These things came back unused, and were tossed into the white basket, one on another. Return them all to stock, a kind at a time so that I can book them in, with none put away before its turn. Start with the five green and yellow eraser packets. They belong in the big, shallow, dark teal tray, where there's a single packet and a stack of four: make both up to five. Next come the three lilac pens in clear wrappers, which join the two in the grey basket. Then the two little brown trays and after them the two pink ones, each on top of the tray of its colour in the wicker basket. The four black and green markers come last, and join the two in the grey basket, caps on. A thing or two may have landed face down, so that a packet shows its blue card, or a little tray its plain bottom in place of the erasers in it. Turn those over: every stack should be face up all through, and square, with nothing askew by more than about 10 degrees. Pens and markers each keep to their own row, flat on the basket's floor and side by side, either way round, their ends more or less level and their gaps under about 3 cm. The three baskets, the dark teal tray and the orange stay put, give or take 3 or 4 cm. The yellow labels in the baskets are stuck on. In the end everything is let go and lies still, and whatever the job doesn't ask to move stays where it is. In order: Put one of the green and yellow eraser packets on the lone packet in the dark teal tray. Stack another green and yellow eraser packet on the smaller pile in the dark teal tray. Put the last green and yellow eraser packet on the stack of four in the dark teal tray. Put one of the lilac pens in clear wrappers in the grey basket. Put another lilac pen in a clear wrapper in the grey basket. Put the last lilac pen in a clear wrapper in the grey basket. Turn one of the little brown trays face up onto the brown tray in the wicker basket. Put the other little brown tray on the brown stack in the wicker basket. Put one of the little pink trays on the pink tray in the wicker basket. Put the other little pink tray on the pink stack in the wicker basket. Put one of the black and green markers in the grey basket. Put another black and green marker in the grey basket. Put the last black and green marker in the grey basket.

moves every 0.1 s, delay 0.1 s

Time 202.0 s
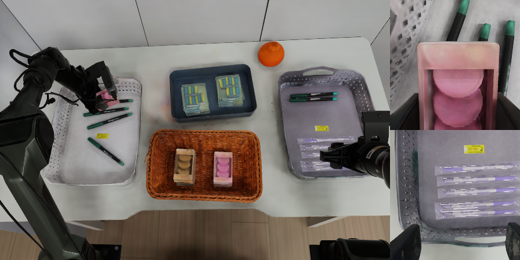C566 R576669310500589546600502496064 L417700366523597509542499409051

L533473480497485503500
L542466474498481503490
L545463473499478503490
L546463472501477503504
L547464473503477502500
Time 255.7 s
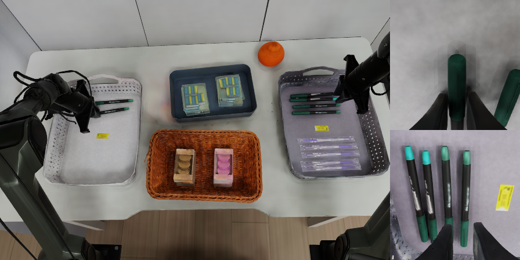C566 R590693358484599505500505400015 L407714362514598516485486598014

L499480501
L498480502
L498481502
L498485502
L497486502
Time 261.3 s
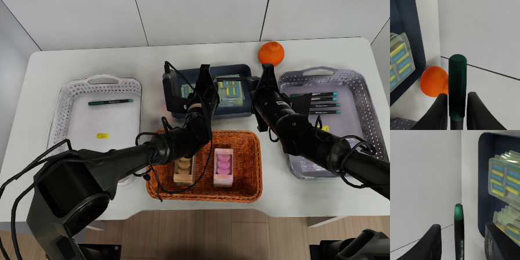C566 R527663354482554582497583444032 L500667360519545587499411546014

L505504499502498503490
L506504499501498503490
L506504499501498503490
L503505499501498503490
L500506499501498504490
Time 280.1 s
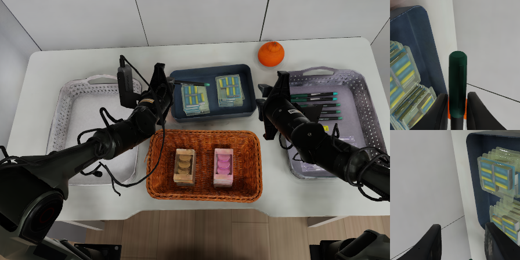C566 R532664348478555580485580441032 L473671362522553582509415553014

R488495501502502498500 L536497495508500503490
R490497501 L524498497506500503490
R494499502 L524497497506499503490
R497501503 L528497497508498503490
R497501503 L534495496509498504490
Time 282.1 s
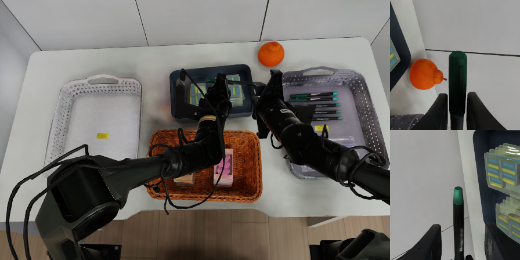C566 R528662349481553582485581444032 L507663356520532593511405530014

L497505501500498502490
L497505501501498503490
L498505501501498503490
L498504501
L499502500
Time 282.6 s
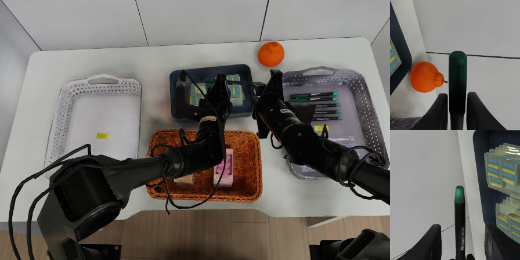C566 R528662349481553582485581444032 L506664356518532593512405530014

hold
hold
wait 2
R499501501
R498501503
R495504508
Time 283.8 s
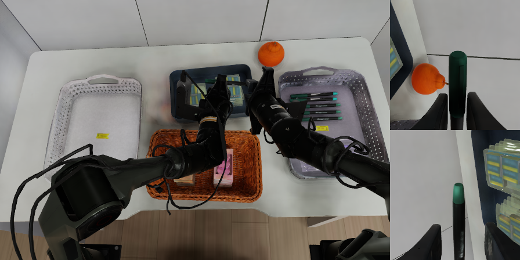C566 R525665353481554582485581443032 L506664356517532593512405530014

R496503509
R497503509
R498502509
R500501506
R500501506
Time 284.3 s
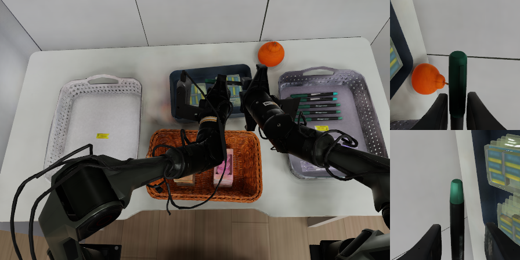C566 R522667356480554582485581443032 L506664356517532593512405530014

R500501506
R501500506
R502500504
R503499503
R503499502
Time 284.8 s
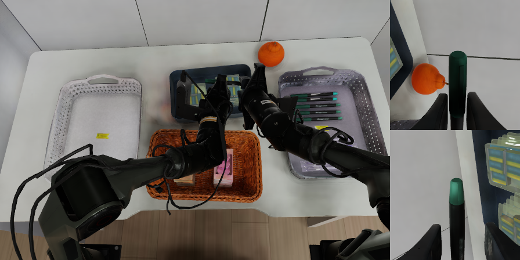C566 R521668357480554582485581443032 L506664356517532593512405530014

R503499502
R503499502
R503499502
R502499501
R501499501501500500473
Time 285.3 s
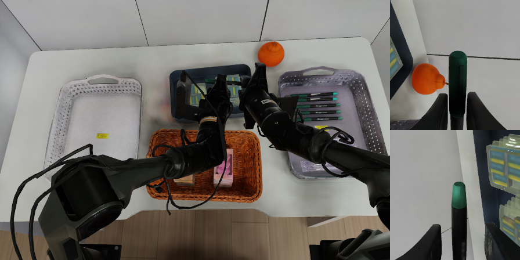C566 R522668358480554582485581443032 L506664356517532593512405530014

R500500500500500500473
R500500500500500500487
hold
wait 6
L500500500500500500520
L500500500500500500520
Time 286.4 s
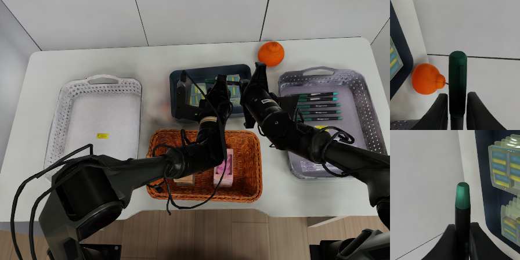C566 R522668358480553582485581444009 L506665356517532593512405530016

L500500500500501500514
hold
hold
hold
hold
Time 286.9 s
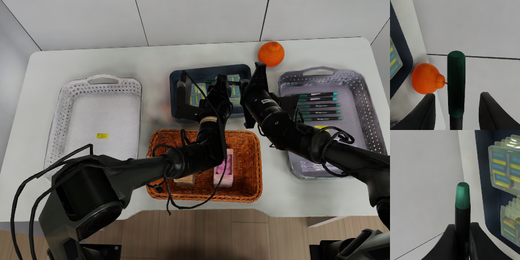C566 R522668358480553582486582444009 L506664356518531593512405530032

R505502500 L497500497
R510503499499500500500 L494499493
R523508497496498499500 L487496487499502501500
R532512495494496499500 L483493482499503502500
R528509495495496500500 L486493484499504502500
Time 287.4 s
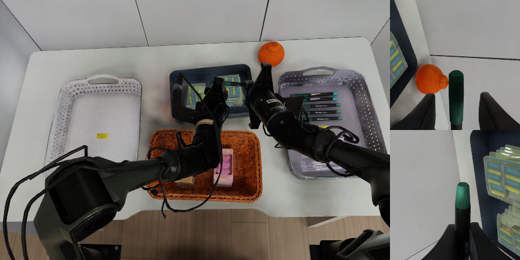C566 R525669358481555581485580442009 L504665355518532593513406530032

R528511494493496500500 L487496486498506504500
R530512492492496499500 L485498487498509506500
R536515491490496499500 L481500487497511508500
R538516490489497499500 L479501488497513509500
R538517489488498500500 L477502488497513510500
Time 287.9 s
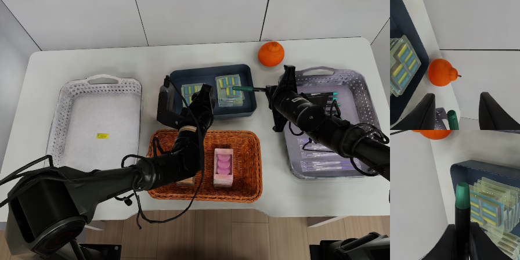C566 R541676357480565573487572432009 L496663348525537590523408531032

R538517489488498500500 L477502487498514511500
R538517489487498499500 L475502486498514512540
R537517489486498500500 L475502485498513512540
R537517489485498500500 L474503485498513512540
R538518490484498499500 L473503485498513512533
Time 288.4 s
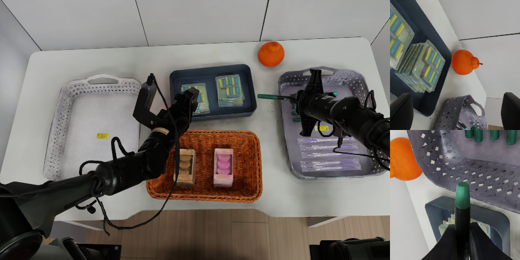C566 R557682353480576562487561422009 L486663343534544583539413530066

R538519491483499499500 L472503484498513513520
R537518491484499499500 L472503484498512513507
R538519490483498498500 L471503483498512515500
R538520489482498498500 L469504483498512516500
R533517490483498499500 L473504484499510514500
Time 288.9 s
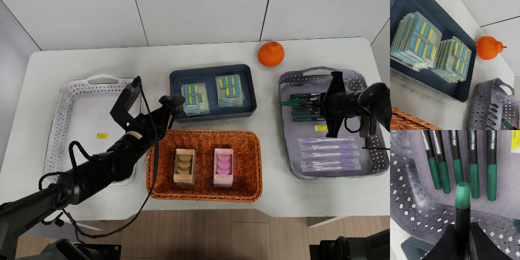C566 R574690350481589542488541409009 L473664337539554575559423524099

R530521490481497499500 L469505483499510516500
R529524490479496498500 L465505482498511518500
R521519492484496498500 L474504485498509515500
R515522491484495498500 L473504485498508516500
R512526492483494498500 L470504483497508519500
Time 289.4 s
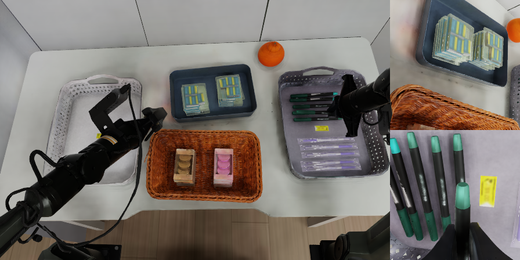C566 R586698348482596522492521402009 L462665331537562569575437517099

R509531493484494499500 L464505481496508521500
R507533493486495499500 L462505481495508522500
R504530494491497499500 L463503482495509522500
R502526496495498499500 L465501484495509523500
R501518498 L468500485495509522500
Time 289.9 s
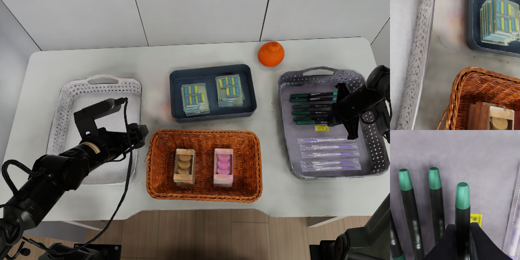C566 R589712346482598502500502400009 L447667323524576560593464509099

R501511500 L471499487495507519500
R500506500 L477499490495505515500
R500504499 L482498492496504512500
R499503498 L485498494497504510500
R499502498 L487498495497503509500
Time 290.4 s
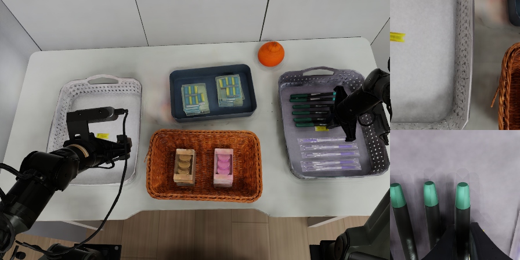C566 R589715347483599502499502400009 L437668318510585552599487502099

R499502498 L489497497498503507500
R499502498 L491497497498502506500
R500502498 L494497498499501504500
R500501498 L494497498499501504500
L493497498498501505500
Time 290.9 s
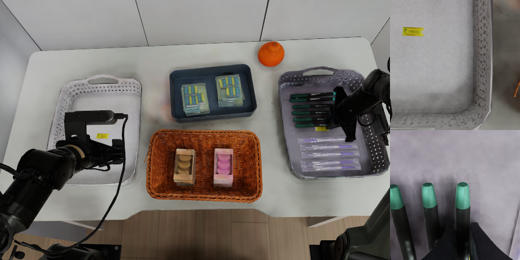C566 R589715346483599501499501400009 L433668316503587548600497498099

L494497498498501504500
L496497499
L499498500
L500497501
L500497501
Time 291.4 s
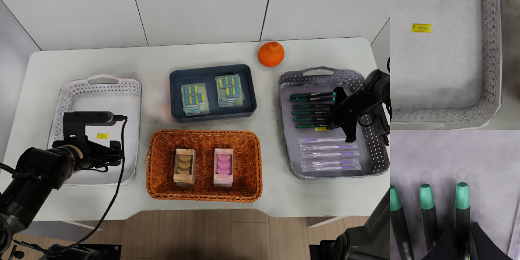C566 R589716346483599501500501400009 L431668315500589547600501498099

L500497501
L501498501
hold
hold
hold
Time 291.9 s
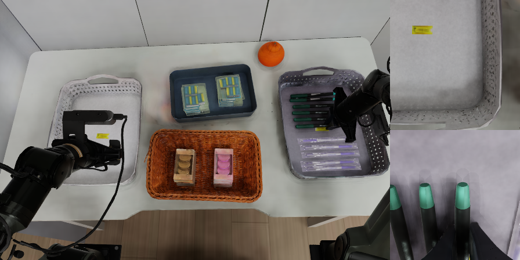C566 R589716346483599501500501400009 L431667315500588547600501497099

hold
R500500500500500500507
R500500500500500500507
R500500500500500500505
hold
hold
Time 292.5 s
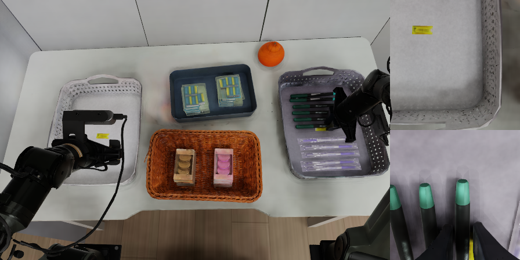C566 R589716346483599501500501400015 L431667316500588547600501497099

hold
R500497500
R500493500
R500485500
R500476500
R500462497502501500500
R500452495503501499500
R500441491505502498500
R499436485505502498500
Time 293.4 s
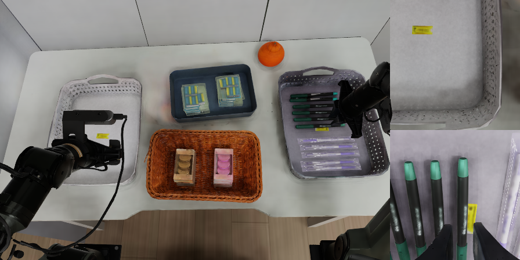C566 R589706346484599503501504400015 L431667316500588547600501497099

R499435482505502498540
R499436481505502499540
R500450484503502499540
R501464487502502499540
R502479493501502500536
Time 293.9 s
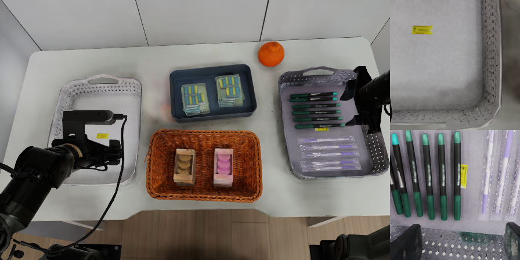C566 R588680340487598512501512401071 L431667316500588547600501497099

R503488497501502500519
R504493500500502500505
R503494500
R503494500
R503495500
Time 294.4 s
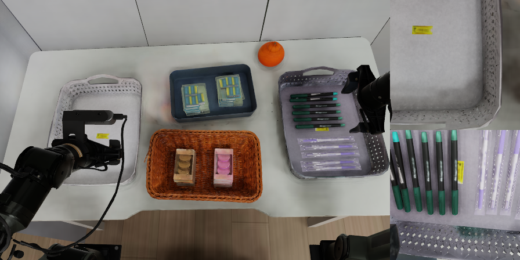C566 R588677339487598512501512401098 L431667316500588547600501497099

R503495500
R502496501
R501498500
hold
hold
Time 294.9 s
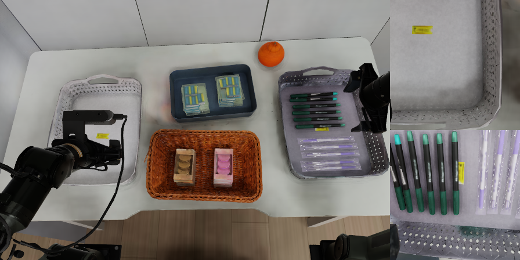C566 R589676339487598513499513401098 L431667316500588547600501497099

hold
hold
hold
hold
hold
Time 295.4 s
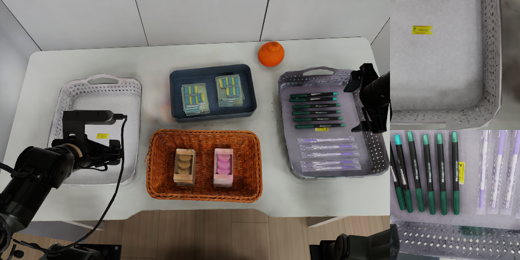C566 R589675339487598513499513401098 L431667316500588547600501497099

hold
hold
hold
hold
hold
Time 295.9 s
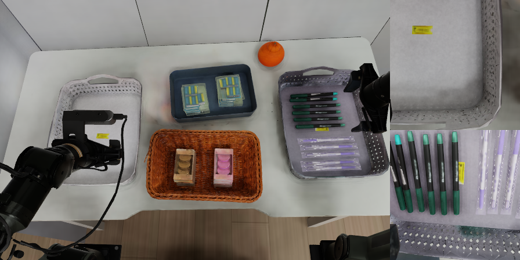C566 R589675339487598513499513401098 L431667316500588547600501497099

done
